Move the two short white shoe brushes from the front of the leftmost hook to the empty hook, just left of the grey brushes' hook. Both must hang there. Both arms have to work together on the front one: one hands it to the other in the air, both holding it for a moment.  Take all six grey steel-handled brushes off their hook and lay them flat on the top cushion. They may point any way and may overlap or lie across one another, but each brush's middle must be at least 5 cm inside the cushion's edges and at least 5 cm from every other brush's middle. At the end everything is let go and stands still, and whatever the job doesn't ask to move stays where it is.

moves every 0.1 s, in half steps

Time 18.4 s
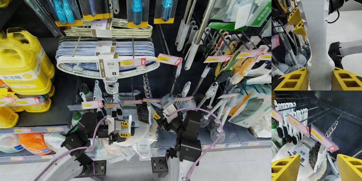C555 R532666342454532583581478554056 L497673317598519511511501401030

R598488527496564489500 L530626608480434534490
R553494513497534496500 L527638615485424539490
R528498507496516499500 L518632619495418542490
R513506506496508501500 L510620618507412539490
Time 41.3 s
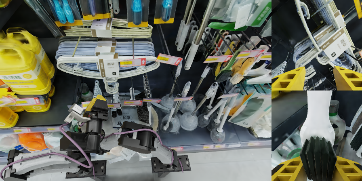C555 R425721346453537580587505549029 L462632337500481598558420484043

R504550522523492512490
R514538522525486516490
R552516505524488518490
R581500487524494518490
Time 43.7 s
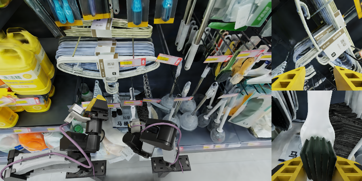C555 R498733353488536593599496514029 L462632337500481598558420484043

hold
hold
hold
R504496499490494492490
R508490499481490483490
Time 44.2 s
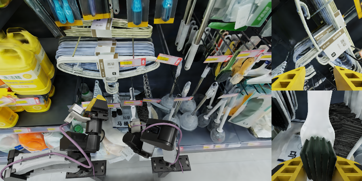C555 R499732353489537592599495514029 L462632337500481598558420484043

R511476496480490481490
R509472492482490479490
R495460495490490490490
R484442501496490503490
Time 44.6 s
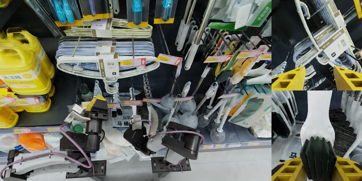C555 R500724353488540591599495515029 L462632337500481598558420484043

R482456503499492506490
R482476501498492502490
R486500499495492495490
R487504498495492495490
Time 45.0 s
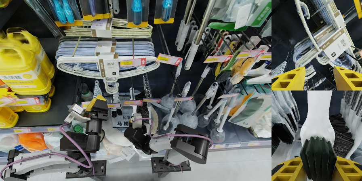C555 R500720354486538591599498516029 L462632337500481598558420484043

R486500501495492497490
R484498501496494499490
R486498501498494498490
R490498502
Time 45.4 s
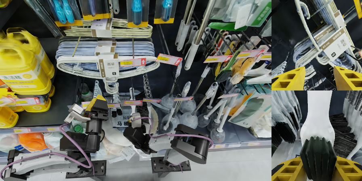C555 R498720354485540590598497518029 L462632337500481598558420484043

R496500501
hold
hold
hold
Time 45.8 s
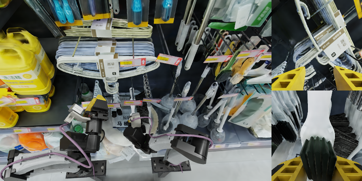C555 R498720354484540590598496519029 L462632337500481598558420484043

R501500504500504502490
R503500508
R502500512500506500490
R503498514500506500490
R500500512500506500490
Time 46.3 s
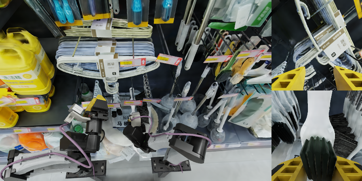C555 R498720355486541590598496517029 L462632337500481598558420484043

R502504512500506498490
R504510511497506496490
R505510513497508496490
R505508515500508498490
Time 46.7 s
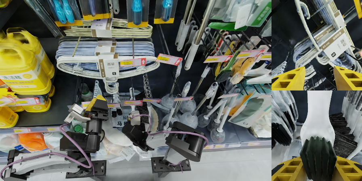C555 R499721357489542590599494514029 L462632337500481598558420484043

R505510515499508496490
R505508517500508498490
R501502518500508500490
R502500512
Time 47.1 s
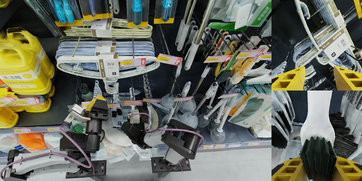C555 R499722360493543590599492511029 L462632337500481598558420484043

R501500506
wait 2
R504502501
R504502501
R504502499
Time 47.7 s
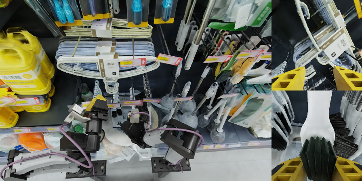C555 R499722361494543590599492511029 L462632337500481598558420484043

hold
hold
hold
hold
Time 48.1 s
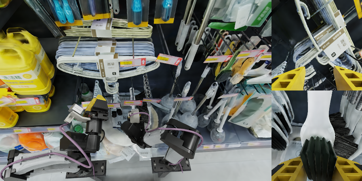C555 R499722361494543590599493510029 L462632337500481598558420484043

R488480521518494507490
R471458542533488516490
R475458553540486517490
R479460553542484517490
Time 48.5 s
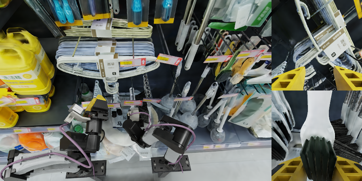C555 R498722365492535593599494511029 L462632337500481598558420484043

R476460549542478517490
R470456548544474516490
R481480542528482507490
R494504534510492500490
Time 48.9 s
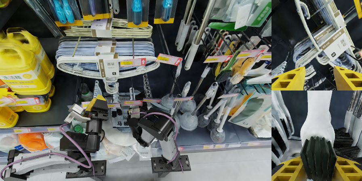C555 R498724374487522597599494515029 L462632337500481598558420484043

R494498521504494501490
R492498510502494500490
R492498499502492500490
R491498498502492500490
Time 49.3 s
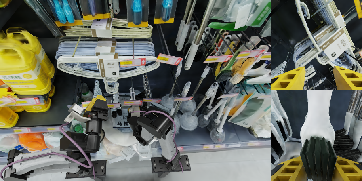C555 R498724376488522597599494514029 L462632337500481598558420484043

R491496498502492500490
R491496498502492500490
R494496499502494500490
R498498498
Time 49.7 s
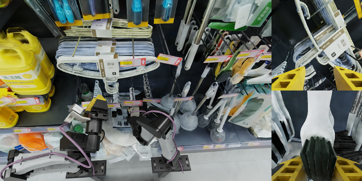C555 R496724376485521597598494517029 L462632337500481598558420484043

hold
hold
hold
hold
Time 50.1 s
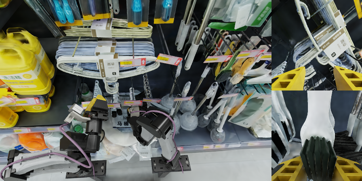C555 R496723376484521597598494518029 L462632337500481598558420484043

hold
hold
R500500500498500500515
R500500500498500500515
R500500500498500500513
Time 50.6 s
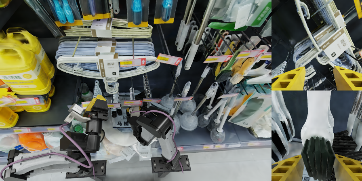C555 R497724376484521597598494517042 L462632337500481598558420484043

hold
hold
hold
R510496468500504502500
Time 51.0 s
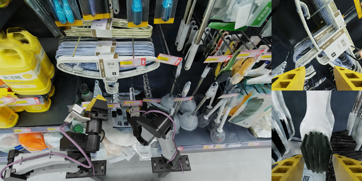C555 R497724376484522596598493517043 L462632337500481598558420484043

R523492435503510504500
R531528417483494475500
R533556423466478447500
R544568439452468436500
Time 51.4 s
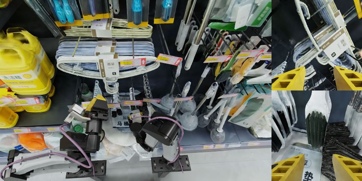C555 R500726365482531593596485524043 L462632337500481598558420484043

R548582438442462429500
R561584432435460435500
R567582421432458441500
R577566413431460456500
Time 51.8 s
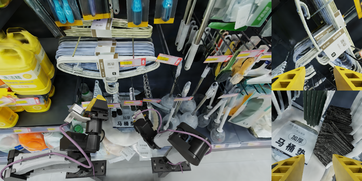C555 R509729359478555580586473542043 L462632337500481598558420484043

R580552404433460468500
R578520402441464487500 L524528508496496509500
R568492404447466502500 L545554514489492516500
R555430421466472516500 L584602523484490535500
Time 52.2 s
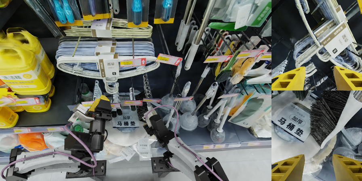C555 R523725351473569568583481553043 L467636339499483599562423487043

R537376438485476527500 L609634529480490548500
R530330454507482529500 L619656527480492555500
R530314462521488527500 L618658523484494556500
R522318453528488519500 L613658520487500551500
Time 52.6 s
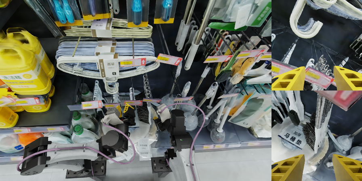C555 R534695349467555576587487548043 L489663344500494600587451497043

R513320449533488514500 L615658517491506548500
R521336460535500502500 L610652520491512540500
R534350477535514493500 L613652526492518536500
R520410488523508494500 L619640539494526521500
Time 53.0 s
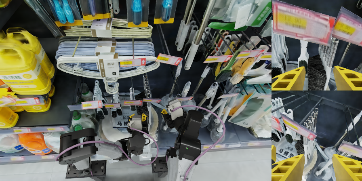C555 R542668345475537589591478535043 L507694348507503600598484494043

R503458493511500496500 L627630552494534509500
R491492498502492498500 L592612558494522503500
R489496498500492498500 L561598556494510503500
R489496498500494498500 L530548533
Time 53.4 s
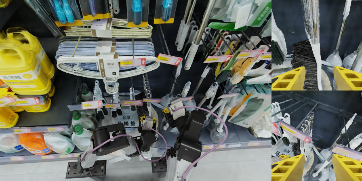C555 R543665344476535590591476534043 L521717356516512598599495484043

R490494500500494500500 L515512517503500493500
R494494499 L507486505504500489500
R500494502 L505482505504498489500
R500494502 L503484504504498491500
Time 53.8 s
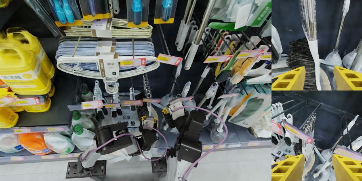C555 R541665344474535590590476535043 L522719357517512598598494483043

L501486504504498491500
L499488504503498493500
L498494502
L498498502
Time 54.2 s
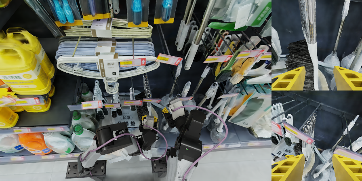C555 R541665344474535590590476536043 L522717358518510598598491483043

hold
hold
L496502501
L496502501
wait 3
L499502527501496504500
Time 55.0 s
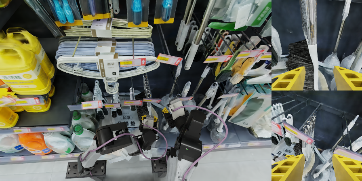C555 R541665344474535590590476536043 L522717358517510598598491484043

L499500551501494508500
L502500577501492508500
L505502584500494510500
L507506570499498508500
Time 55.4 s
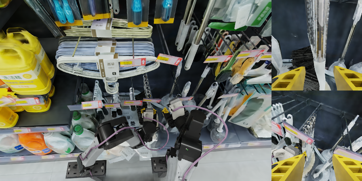C555 R541665344474535590590476536043 L520715371508508599599492493043

L506508554499500504500
L509512527
L512510510497504505500
L512508500497506505500
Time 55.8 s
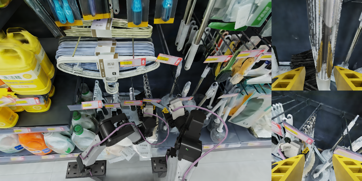C555 R541665344474535590590476536043 L520716376506507600600492495043

L512508498497506505500
L511508496498506502500
L509506496498506502500
L509506496
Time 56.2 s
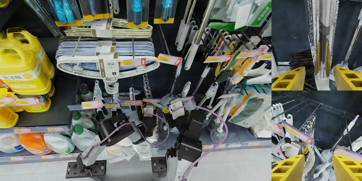C555 R541665344474535590590476536043 L521716376507508599600493494043

L508506497
L506504497
hold
hold
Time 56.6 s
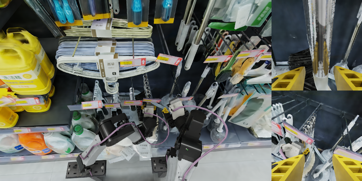C555 R541665344474535590590476536043 L521717376508509599599493492043

hold
hold
L498500500500498500460
L498500500500498500460
L498500500500498500478
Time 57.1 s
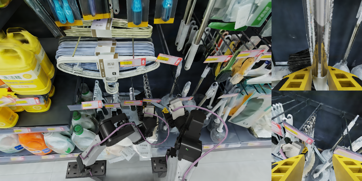C555 R541665344474535590590476536043 L521717376509509599599493492021

L498500500500500500479
L498500500500500500479
L498500500500500500479
L501496496500498498490
L503494493
L501498482491496496490
L502504469483494495490
L502500457480492493490
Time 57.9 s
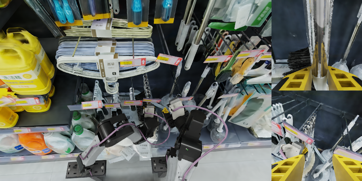C555 R541665344474535590590476536043 L522717375507512599599491494021

L502496453482492493490
L503488453488494492490
L506480456492496491490
L500482457493494493490
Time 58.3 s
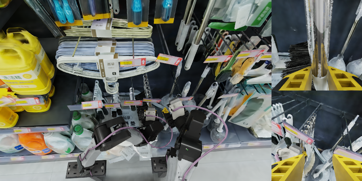C555 R541665344474535590590476536043 L523716368505518598599489497021

L496484456490490492490
L504476455494494491490
L512468453498498488490
L510472464501500492490
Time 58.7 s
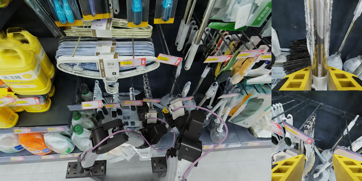C555 R541665344474535590590476536043 L525714363505520598599485499021

L505478475501500494490
L501482484
L502484487
L502484487
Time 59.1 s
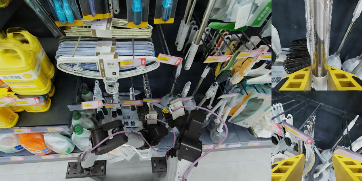C555 R541665344474535590590476536043 L525714362504520598599484499021

L504482487
L502484489
L501486494
L496486503
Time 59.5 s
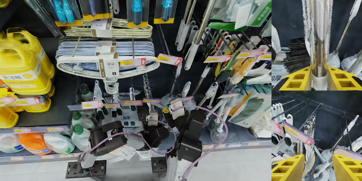C555 R541665344474535590590476536043 L526713359506521598599484498021

L495488507
L495492507
L497496505
L496498503
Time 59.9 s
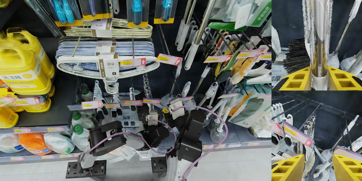C555 R541665344474535590590476536043 L526712359506521598599484497021

hold
hold
L500496502
L500496502
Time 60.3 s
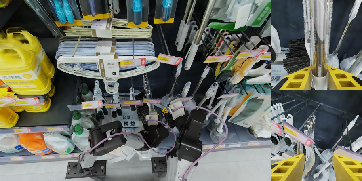C555 R541665344474535590590476536043 L526712359506520598598483497021

hold
hold
hold
L518504497503520485490
L537510491507540472490
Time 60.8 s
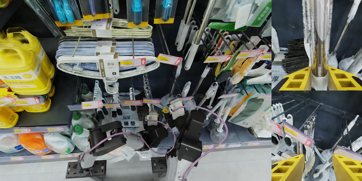C555 R541665344474535590590476536043 L527713359510520598598480494021

L537526471505558473490
L540534454504568477490
L537532436504572509490
L537526426505572538490
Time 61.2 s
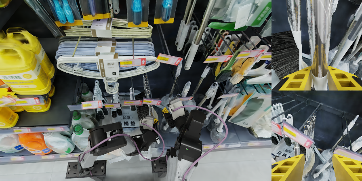C555 R541665344474535590590476536043 L528719353537520591592477467021

L540500432513570573490
L540474442522570596490
L539468446527574601490
L531486448525576603490
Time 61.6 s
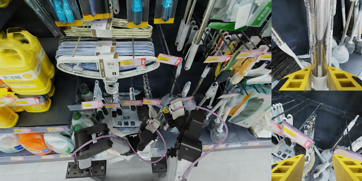C555 R541665344474535590590476536043 L531711346555528579579514441021

L515534446515578603490
L498566445506580599490
L471610451495578596490
L451634454486574592490
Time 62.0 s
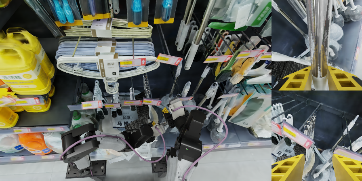C555 R541665344474535590590476536043 L530717340561552560541544420021

L428650462486572592490
L411656468487572594490
L391658481493572597490
L376660488496574600490
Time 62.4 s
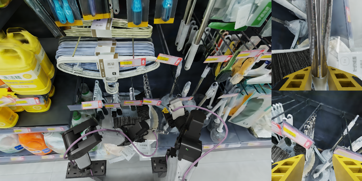C555 R541665344474535590590476536043 L517735341547577543496551414021

L368648492498578600490
L365634494498580598490
L362622493491586593490
L363612495486588590490
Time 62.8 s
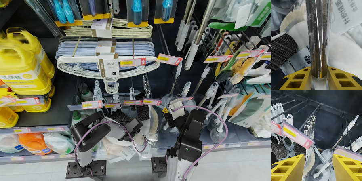C555 R541665344474535590590476536043 L497753343520593532447538424021

L365602494479586583490
L371592493473584576490
L404576497476564555490
L433564502481544538490
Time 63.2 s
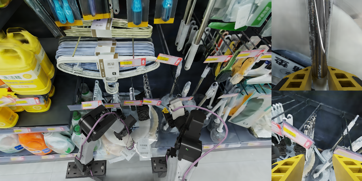C555 R541665344474535590590476536043 L480765346499598522417511445021

L460558495484522521490
L476560490484504513490
L481548483485498509490
L487534482487498506490
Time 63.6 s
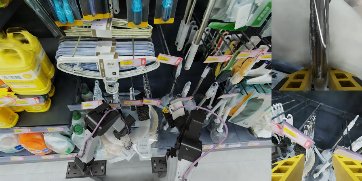C555 R541665344474535590590476536043 L477771347495598520414506449021

L486522480489498506490
L486522480489498506490
L486522478489498506490
L484522479489498506490
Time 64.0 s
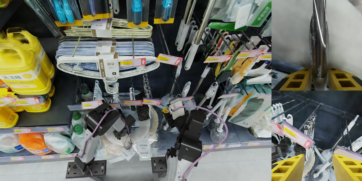C555 R541665344474535590590476536043 L478772348495598520414506449021

L486518480489500506490
L487514482491500506490
L487510482491500506490
L487508484493500505490
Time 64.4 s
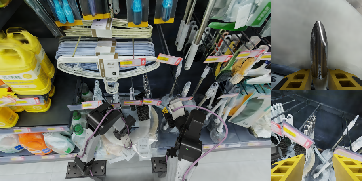C555 R541665344474535590590476536043 L478773347495598518414505449021

L487506484493500505490
L487504486495500505490
L488502488495500505490
L490502490
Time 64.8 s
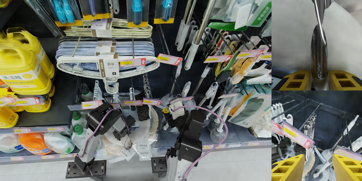C555 R541665344474535590590476536043 L477773346494599516415503448021

L491502494
L493502495
L496500499
hold
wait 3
